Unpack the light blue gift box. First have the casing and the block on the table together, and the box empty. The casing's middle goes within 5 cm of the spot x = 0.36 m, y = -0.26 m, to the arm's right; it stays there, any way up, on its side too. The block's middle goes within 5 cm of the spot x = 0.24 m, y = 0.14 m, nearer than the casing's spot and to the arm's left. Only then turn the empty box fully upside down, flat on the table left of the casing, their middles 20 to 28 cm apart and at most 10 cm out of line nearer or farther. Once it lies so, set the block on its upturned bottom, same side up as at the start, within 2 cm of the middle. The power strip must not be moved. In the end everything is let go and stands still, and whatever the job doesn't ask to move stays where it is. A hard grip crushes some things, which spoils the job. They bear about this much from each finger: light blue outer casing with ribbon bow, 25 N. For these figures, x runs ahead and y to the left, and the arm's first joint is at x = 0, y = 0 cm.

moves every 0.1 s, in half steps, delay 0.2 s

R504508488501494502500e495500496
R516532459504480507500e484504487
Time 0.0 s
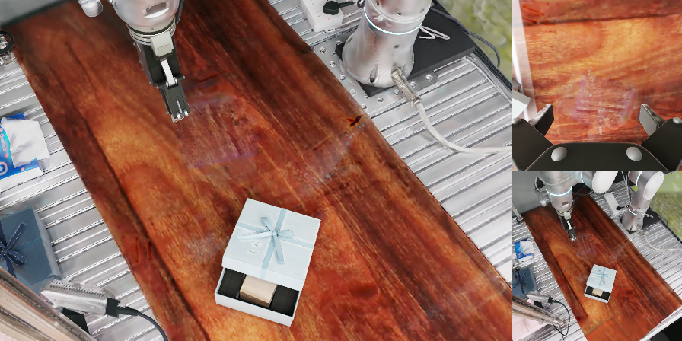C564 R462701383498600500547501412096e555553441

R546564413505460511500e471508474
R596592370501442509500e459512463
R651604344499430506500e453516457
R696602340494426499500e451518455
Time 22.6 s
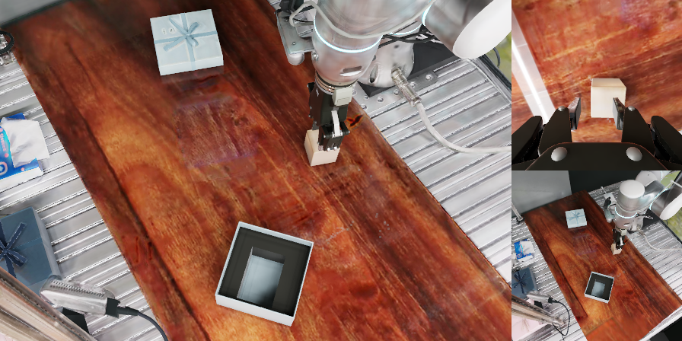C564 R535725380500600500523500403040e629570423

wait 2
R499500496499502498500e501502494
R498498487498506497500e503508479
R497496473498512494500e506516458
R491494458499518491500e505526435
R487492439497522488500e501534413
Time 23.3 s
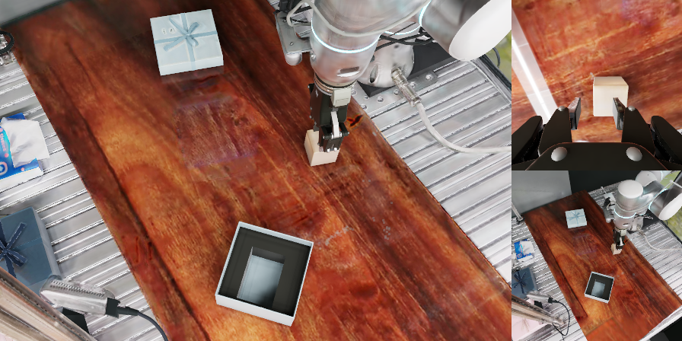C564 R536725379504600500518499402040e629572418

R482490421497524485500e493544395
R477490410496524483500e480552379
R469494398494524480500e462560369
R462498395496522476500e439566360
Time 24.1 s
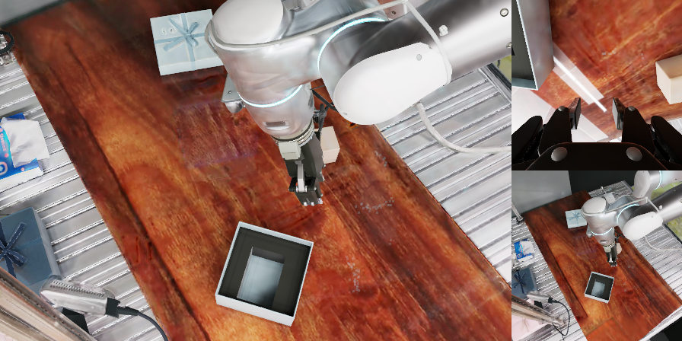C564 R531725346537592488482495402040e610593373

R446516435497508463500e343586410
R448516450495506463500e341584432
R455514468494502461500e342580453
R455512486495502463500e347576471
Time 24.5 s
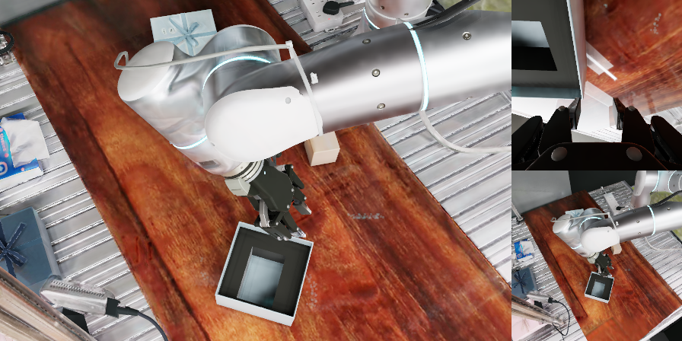C564 R524727333561577481474497404040e582609355

R461506495494500466500e363568487
R467502505495498470500e380560500
R474500508494498476500e403548506
R481500508495498482500e429536508
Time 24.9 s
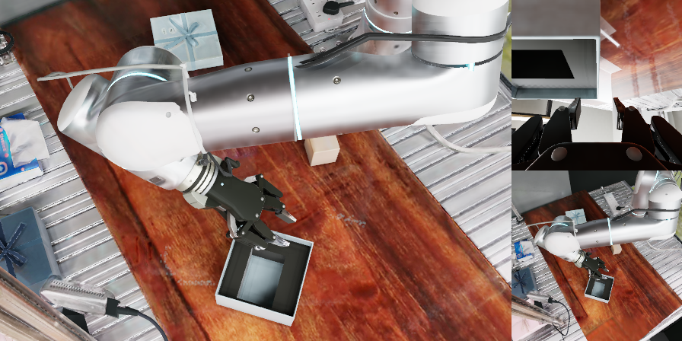C564 R518727332578558477472500404040e556622350

R489500505497500488500e458522506
R497502499e482510502
hold
R502500496
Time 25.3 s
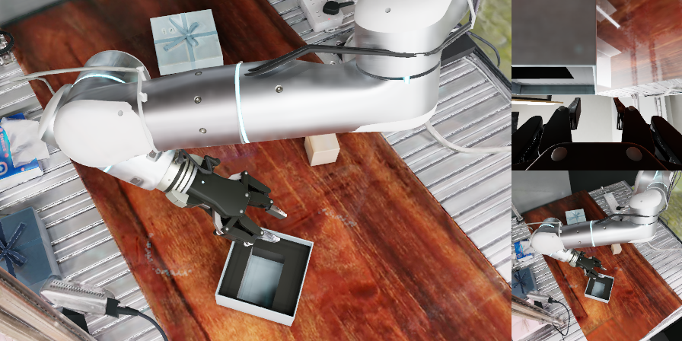C564 R515726333583550476472500404040e544627351

hold
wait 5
R500510500
R500518500
R501524502
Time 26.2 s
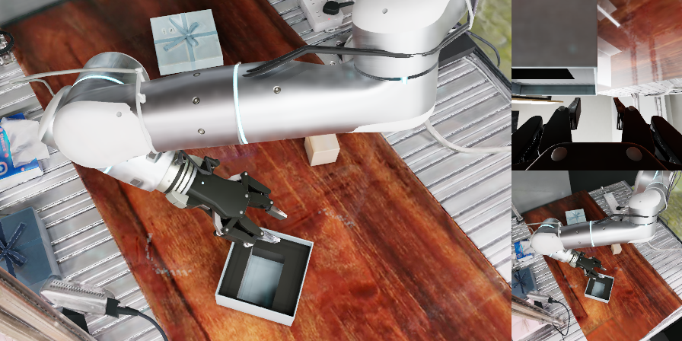C564 R515727333583550476472500404040e544628351

R500524500
R500522500
R500518500e504524495
R501512502e506522494
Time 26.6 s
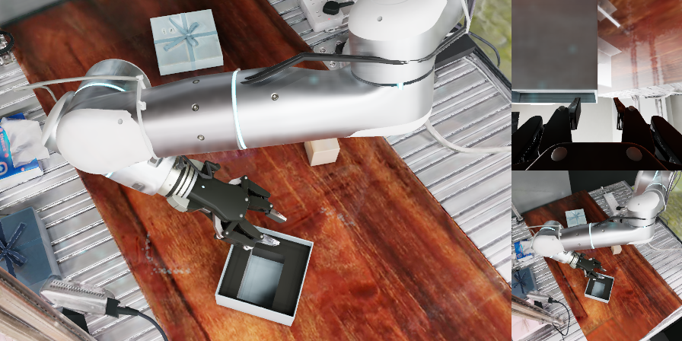C564 R515731333583550476472500404040e543631351

R498512508
R496506505501500502460
R497506502501498502460
R497504502501498502463
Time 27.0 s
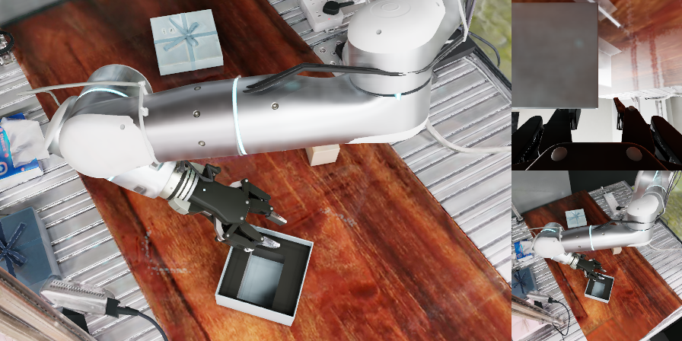C564 R516733333584549476472500404037e544633350

R498502501501500502479
hold
hold
R498494501
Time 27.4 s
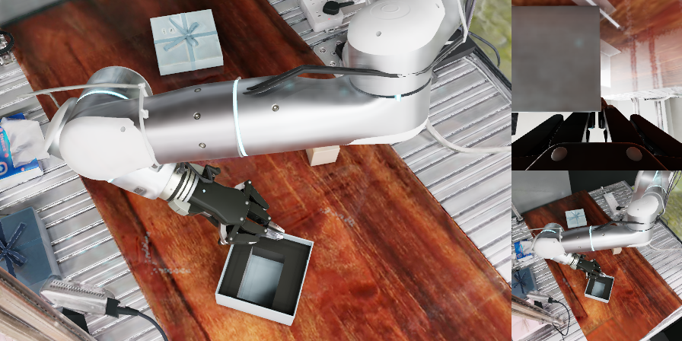C564 R516733332584550476473500404003e544633350

R498488501
R498468501501500504497
R499450503501500509497e531476496
R494432509504500521497e568458494
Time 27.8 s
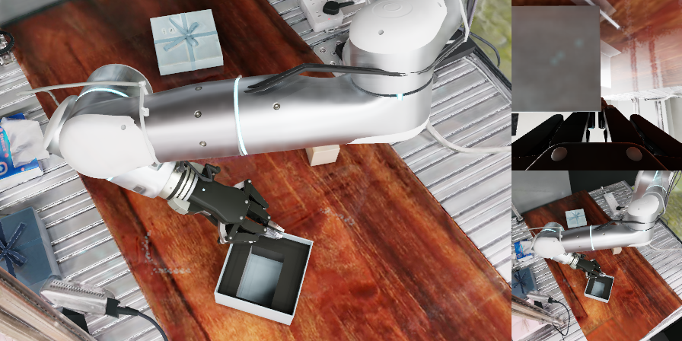C564 R515731333583551477473501404003e547631350

R488426518510500534497
R482420524509500539497
R483422528508500538497
R481428536510502537497
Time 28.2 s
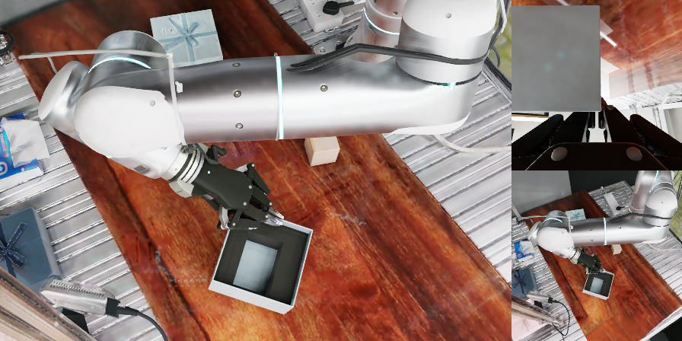C564 R513718336571568481474501403003e561624349

R481430536508502538497
R480428539508502538497
R480430542508502538497
R478432543508500538497
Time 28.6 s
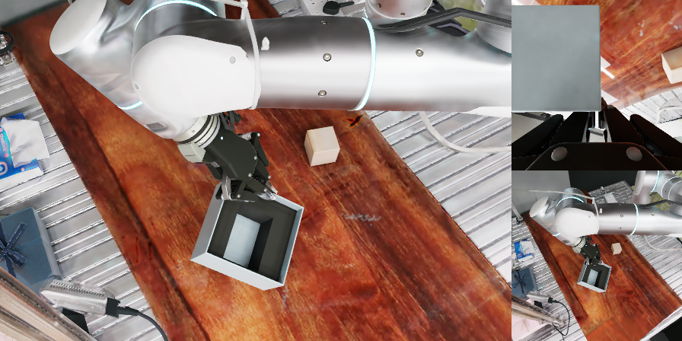C564 R509705344551585487473501404003e582617351

R479434545507500536497
R477436546508502538497
R477438546510502537497
R490462528505500523497
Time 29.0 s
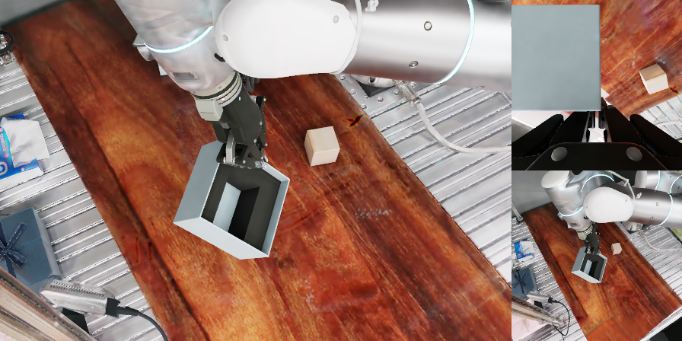C564 R504692353526596493473500404003e599616355

R498488511500500507497
R501500504
hold
hold
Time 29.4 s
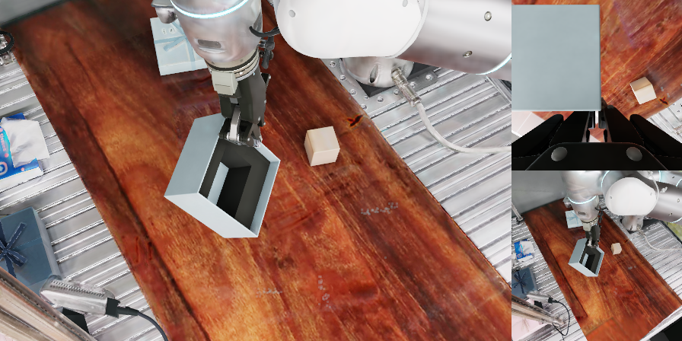C564 R502687356517598495473500404003e607618357

hold
R501502502502502499497e499500498
R502510511506506498497e499502498
R503522522512512497497e499506498
R505534530517518496497e499508496
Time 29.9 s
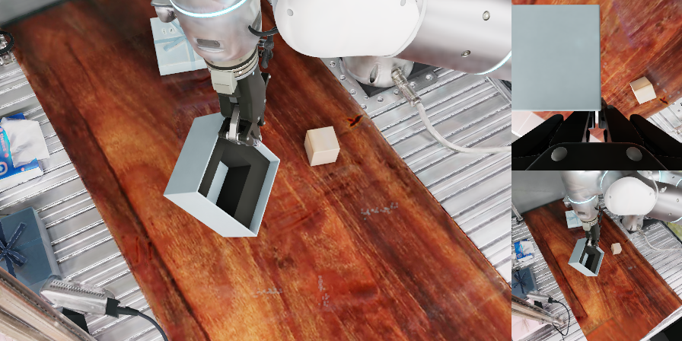C564 R502688357517598496471501404003e607618356

R506544539521522496497e499510496
R510552548527526494497e499512496
R513556556533530495497e498514494
R513558561537530497497e500518493
